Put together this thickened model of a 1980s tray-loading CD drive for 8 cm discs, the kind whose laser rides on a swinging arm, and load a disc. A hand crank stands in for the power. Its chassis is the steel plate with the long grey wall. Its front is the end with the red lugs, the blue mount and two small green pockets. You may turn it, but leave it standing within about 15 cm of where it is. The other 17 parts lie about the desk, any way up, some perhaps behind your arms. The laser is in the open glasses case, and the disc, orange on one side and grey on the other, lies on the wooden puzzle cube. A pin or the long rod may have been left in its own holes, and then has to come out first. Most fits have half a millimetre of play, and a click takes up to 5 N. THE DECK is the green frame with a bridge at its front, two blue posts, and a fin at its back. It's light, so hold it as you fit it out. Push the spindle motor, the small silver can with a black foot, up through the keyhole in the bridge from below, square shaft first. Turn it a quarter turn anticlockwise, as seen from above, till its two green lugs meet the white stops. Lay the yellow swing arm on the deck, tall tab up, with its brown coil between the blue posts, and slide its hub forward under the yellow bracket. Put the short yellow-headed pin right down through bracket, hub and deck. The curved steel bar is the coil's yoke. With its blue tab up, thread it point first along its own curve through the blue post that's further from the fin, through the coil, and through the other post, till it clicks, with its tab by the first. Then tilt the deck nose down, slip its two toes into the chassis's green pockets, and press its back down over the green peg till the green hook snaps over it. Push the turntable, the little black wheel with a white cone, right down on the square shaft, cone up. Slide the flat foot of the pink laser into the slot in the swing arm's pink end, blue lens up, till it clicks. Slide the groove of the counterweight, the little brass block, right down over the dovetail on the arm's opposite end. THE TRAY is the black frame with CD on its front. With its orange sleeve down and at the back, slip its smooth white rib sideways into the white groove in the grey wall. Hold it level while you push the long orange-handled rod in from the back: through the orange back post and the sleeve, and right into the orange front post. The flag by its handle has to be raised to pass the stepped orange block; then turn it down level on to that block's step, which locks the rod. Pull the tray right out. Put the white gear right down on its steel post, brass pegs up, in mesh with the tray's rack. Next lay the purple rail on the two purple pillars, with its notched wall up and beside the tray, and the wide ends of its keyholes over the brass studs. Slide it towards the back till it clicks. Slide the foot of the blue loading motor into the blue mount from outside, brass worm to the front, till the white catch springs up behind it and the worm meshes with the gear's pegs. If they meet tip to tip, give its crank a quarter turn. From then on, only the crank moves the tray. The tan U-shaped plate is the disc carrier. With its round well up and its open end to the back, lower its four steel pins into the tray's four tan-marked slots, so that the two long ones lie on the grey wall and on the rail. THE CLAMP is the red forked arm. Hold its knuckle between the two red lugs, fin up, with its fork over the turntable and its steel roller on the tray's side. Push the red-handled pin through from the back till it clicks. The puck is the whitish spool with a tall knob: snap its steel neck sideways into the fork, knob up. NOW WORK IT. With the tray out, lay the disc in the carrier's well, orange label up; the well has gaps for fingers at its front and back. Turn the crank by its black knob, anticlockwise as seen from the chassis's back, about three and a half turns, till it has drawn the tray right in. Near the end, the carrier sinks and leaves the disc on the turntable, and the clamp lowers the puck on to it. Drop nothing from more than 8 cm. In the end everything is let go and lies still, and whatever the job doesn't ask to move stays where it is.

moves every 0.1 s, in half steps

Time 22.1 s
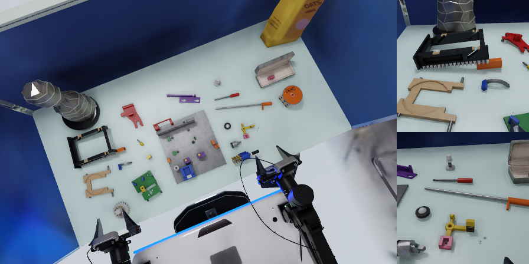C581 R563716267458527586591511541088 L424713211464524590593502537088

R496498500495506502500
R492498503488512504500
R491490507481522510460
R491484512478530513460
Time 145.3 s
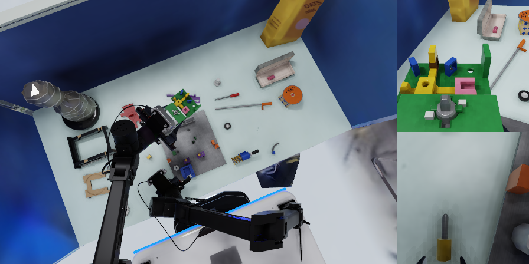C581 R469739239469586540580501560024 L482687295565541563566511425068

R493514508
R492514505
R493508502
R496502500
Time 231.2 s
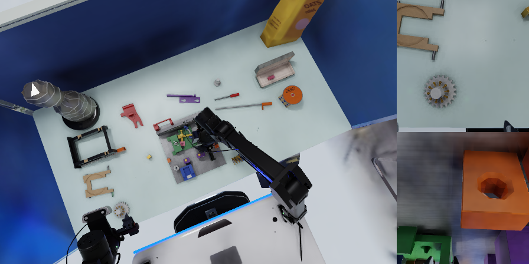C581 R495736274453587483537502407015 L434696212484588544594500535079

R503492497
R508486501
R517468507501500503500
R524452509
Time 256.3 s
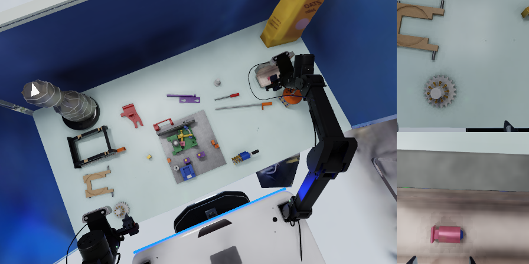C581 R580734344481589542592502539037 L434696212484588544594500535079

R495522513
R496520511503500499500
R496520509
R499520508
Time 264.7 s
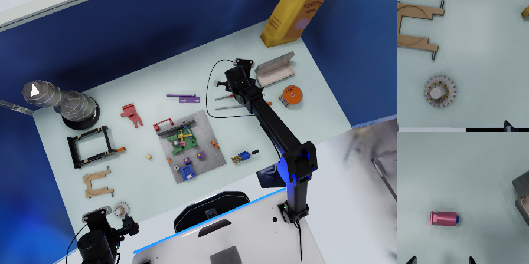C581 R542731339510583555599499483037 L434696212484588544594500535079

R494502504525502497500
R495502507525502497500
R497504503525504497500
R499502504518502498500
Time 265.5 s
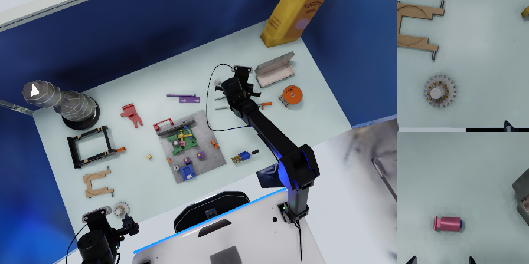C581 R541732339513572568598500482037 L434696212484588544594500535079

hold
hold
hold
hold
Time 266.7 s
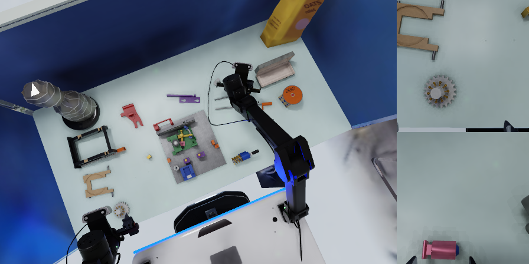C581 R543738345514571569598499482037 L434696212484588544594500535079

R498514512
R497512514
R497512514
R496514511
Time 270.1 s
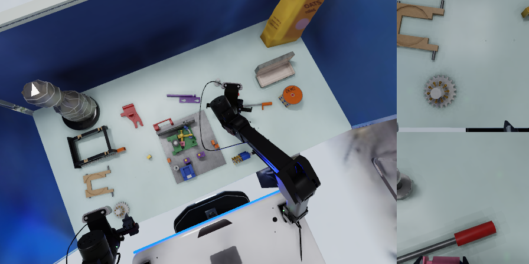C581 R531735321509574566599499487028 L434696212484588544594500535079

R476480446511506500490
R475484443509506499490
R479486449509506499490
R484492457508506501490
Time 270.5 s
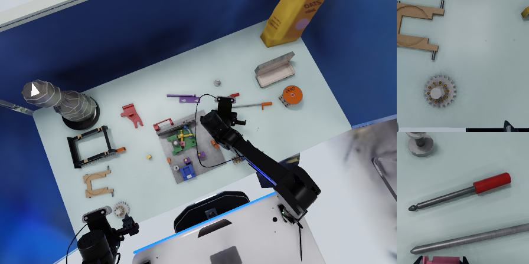C581 R525735309509574567599500487028 L434696212484588544594500535079

R489496468508506501490
R494498478509506499490
R497490490509506499490
R500494500509506499490
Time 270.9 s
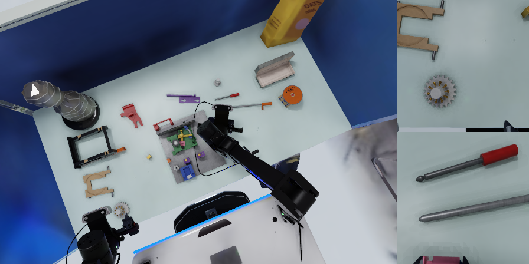C581 R523738304509574567599500487028 L434696212484588544594500535079

R502500505509506499490
R504502506509504499490
R504502506509504499490
R502498507509504499490
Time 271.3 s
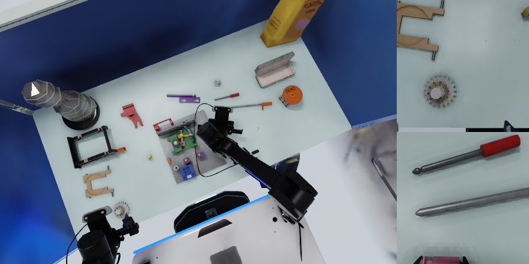C581 R523740303509574567599500486028 L434696212484588544594500535079

R501498509509504499490
R503500510509504499490
R503502510507504498490
R504502506504504500490
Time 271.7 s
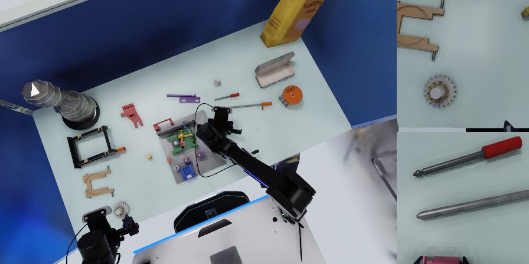C581 R523741304510572569599500486028 L434696212484588544594500535079

R503502503
hold
hold
hold
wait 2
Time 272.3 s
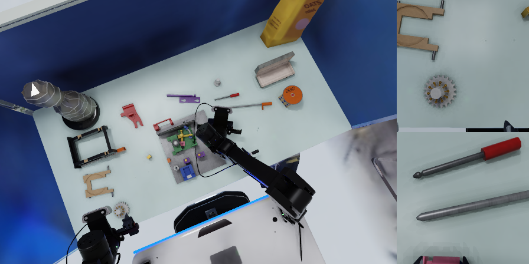C581 R523741304510571569599501485028 L434696212484588544594500535079

R502502501501500498514
R502502501501500498510
R503502499500500500508
R501492503
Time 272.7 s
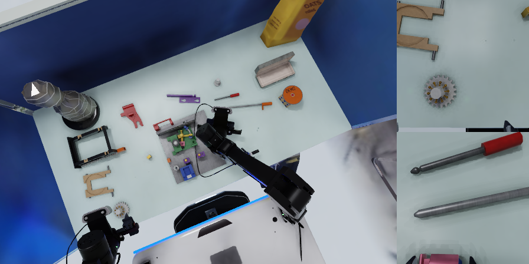C581 R523742304510572569599500485038 L434696212484588544594500535079

R501492503
R501494503
R500488496
R497482490
R494466476
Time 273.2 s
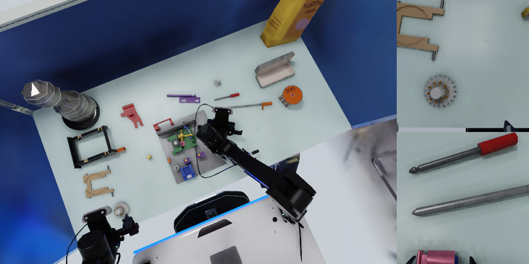C581 R524740302510572568599500485038 L434696212484588544594500535079

R492456465
R494452461
R497454464
R500472478
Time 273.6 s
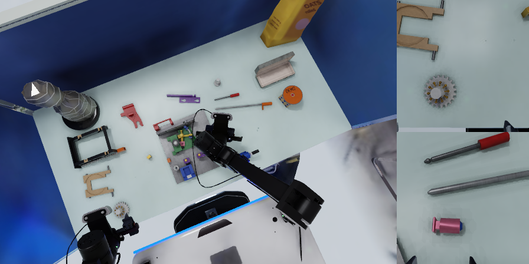C581 R522734296509573568599501486038 L434696212484588544594500535079

R502486494
R501492503
R502490505
R502490505
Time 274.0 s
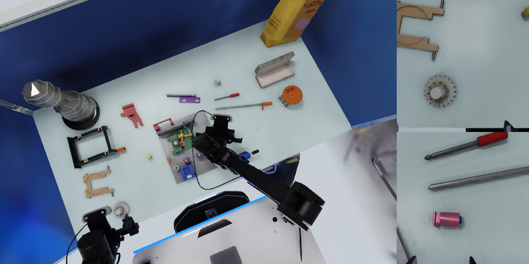C581 R522733294510573568599500485038 L434696212484588544594500535079

R500490504
R500492504
R499494504
hold
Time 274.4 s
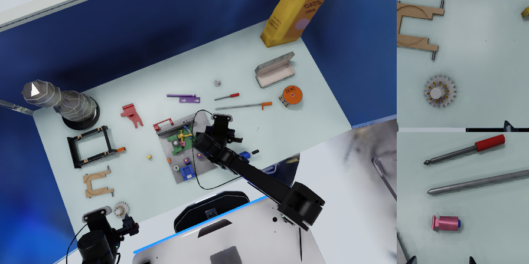C581 R522732295511572569599500485038 L434696212484588544594500535079

hold
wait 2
R502500501496504505500
R504500501491512512500
R506502502484520519485
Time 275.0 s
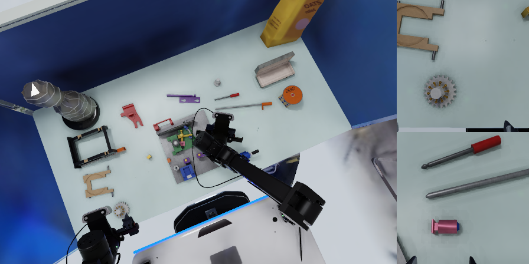C581 R522731295511572568598502481038 L434696212484588544594500535079

R506506502477526525485
R506510500475528527492
R508514497475530527500
R507514494474530528500
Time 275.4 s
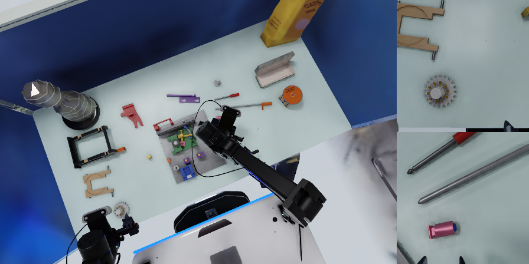C581 R524730297510582556590516461023 L434696212484588544594500535079

R506512496474530528500
R505510498474528528500
R505510498476528529500
R506512496476530529500
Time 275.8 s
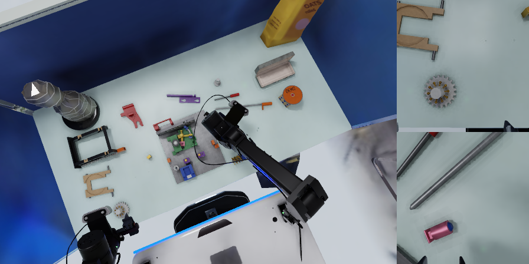C581 R525730298505589545579524444023 L434696212484588544594500535079

R503512497474530528500
R501510496474528528500
R501508496474528528500
R501508496474528528500
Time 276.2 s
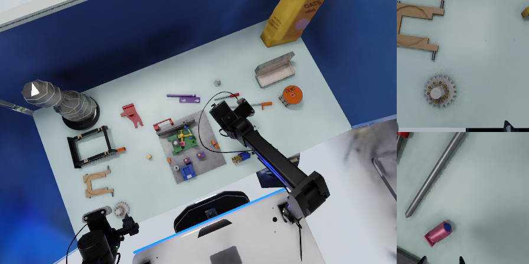C581 R527730299495595532560528425023 L434696212484588544594500535079

R501508496474530528500
R502508494474530528500
R501506496476530529500
R501506496476528529500
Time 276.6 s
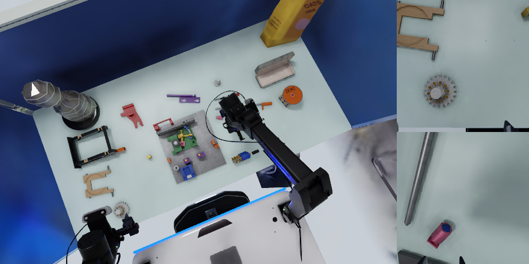C581 R528730300485596522538526411023 L434696212484588544594500535079

R499506497475528531500
R499504497475528531500
R499504497475530531500
R498502499475530531500
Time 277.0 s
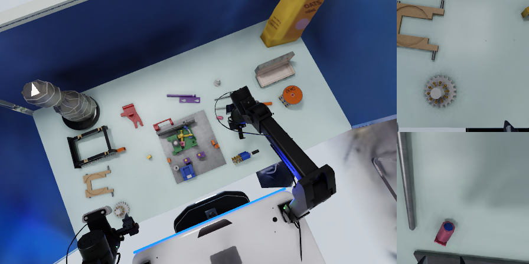C581 R530729302472595514516520403023 L434696212484588544594500535079

R496504499475528531500
R496504499475528531500
R497504497475528531500
R497502497476526529500
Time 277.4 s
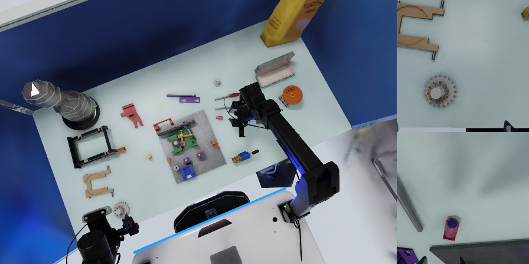C581 R531729303459591510495508400023 L434696212484588544594500535079

R496502499478524528500
R493502497486514520500
R491504495491504512500
R490502492495498507500
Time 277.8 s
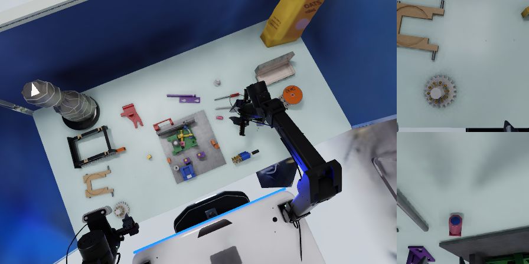C581 R532729304452587509485502401023 L434696212484588544594500535079

R491504490496498505500
R491504490496498505500
R492502493496498505500
R493500495
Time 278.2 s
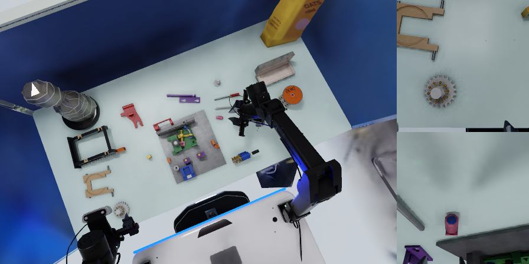C581 R531729303451587508485501401023 L434696212484588544594500535079

R497502497
hold
hold
hold
R494512500
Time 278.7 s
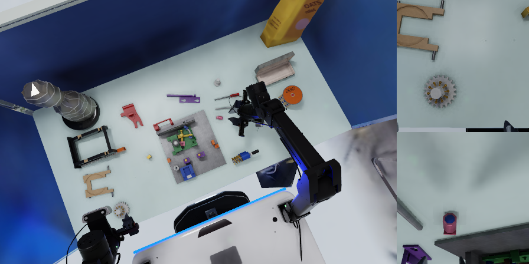C581 R531729303450586507486500401023 L434696212484588544594500535079

R487522501497500497500
R480530501
R481530503500502496500
R486522508
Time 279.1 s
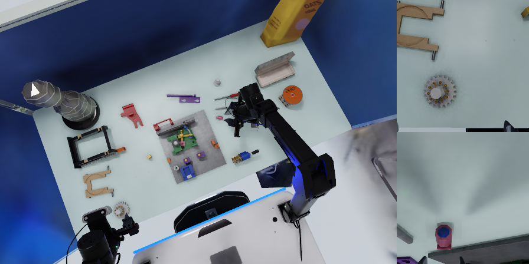C581 R527735303451587505486498401023 L434696212484588544594500535079

R492522505
R494520504
R494518504500502496500
R494514504
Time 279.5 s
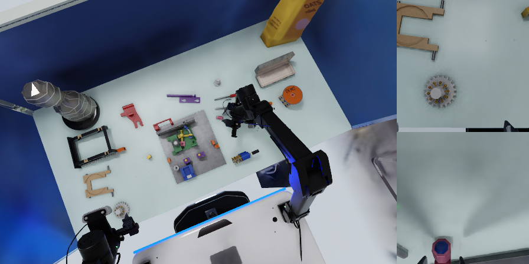C581 R525738303452588505486497401023 L434696212484588544594500535079

R496512505
R495512507
R495514507
R496508505
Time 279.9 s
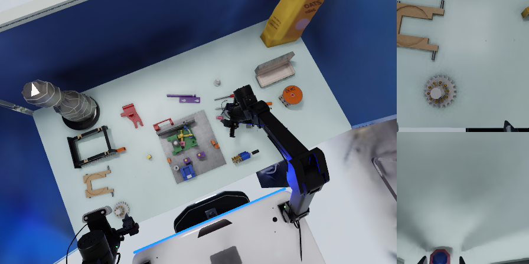C581 R524740303452588504486497401023 L434696212484588544594500535079

R500502504
R503500503
R503500503503502499477
R503502503503502499477
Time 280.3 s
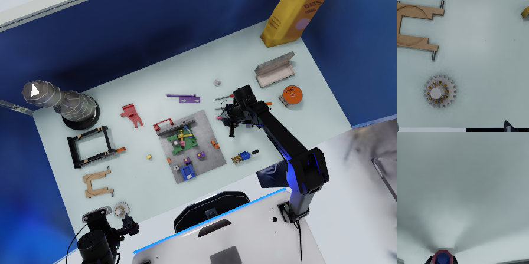C581 R524741303452588505486498401014 L434696212484588544594500535079

R503500503501502498487
R504500501501500498487
R502500501501500498487
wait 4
R502486501
R500470500
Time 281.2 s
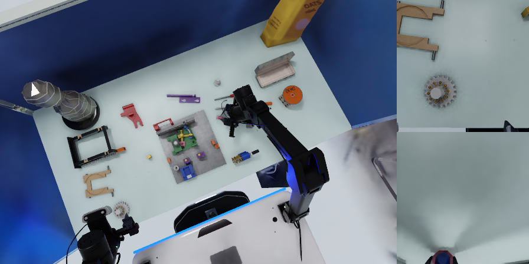C581 R524740303454589505485498401014 L434696212484588544594500535079

R498442499
R494422500
R491420496502494505490
R490426494503488503490
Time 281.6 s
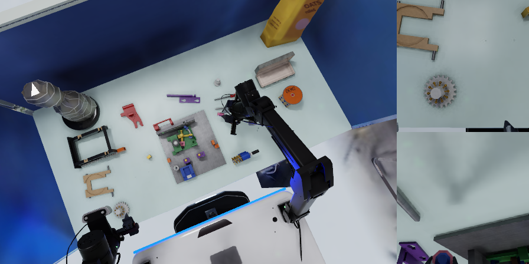C581 R524728304454588506486500401014 L434696212484588544594500535079

R485450490509478505490
R479468488514470508490
R473486487518464509490
R469492490520460510490
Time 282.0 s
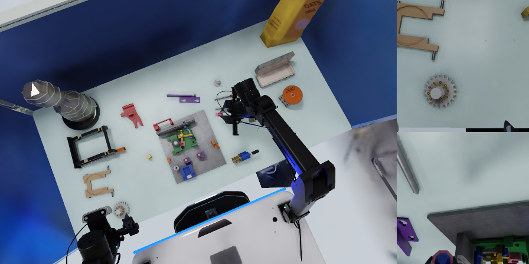C581 R522723303452587506503508400014 L434696212484588544594500535079

R467494491523458511490
R469494492524458509490
R469496490524458509490
R469494492525460512490
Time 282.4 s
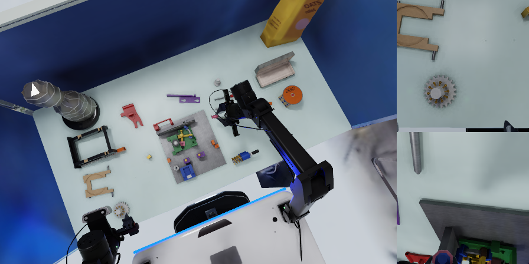C581 R518724301448585505526522406014 L434696212484588544594500535079

R469494490525460512490
R469490492525460512490
R467490491528458511490
R468492490528458511490
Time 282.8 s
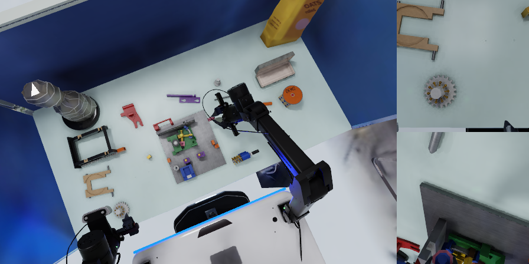C581 R514725299444583505545536418013 L434696212484588544594500535079

R468492488528460511490
R470488488527460513490
R470488488527460513490
R470488488527460513490
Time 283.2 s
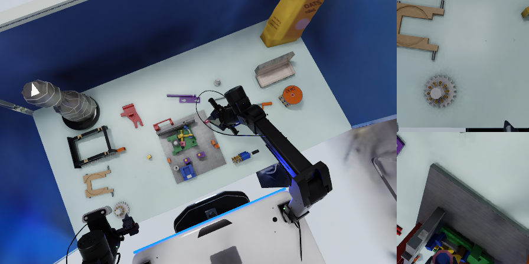C581 R510725297440580504561549437013 L434696212484588544594500535079

R470490488530460512490
R470488488530460512490
R471488487530460512490
R471488487529460513490
